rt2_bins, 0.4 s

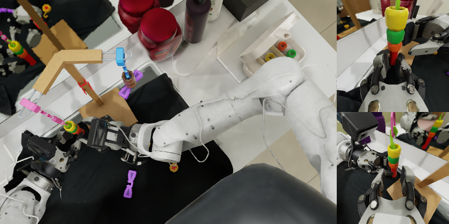R 465 97 94, 70 68 -21, 70 -72 0, 43. L 484 122 59, 38 -91 -16, -92 -40 4, 20. Camera 211 -7 980, 17 -13 -98, -61 -79 0

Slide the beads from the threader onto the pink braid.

0 133 133 127 128 128 128 162 128 128 128 128 128 128 255
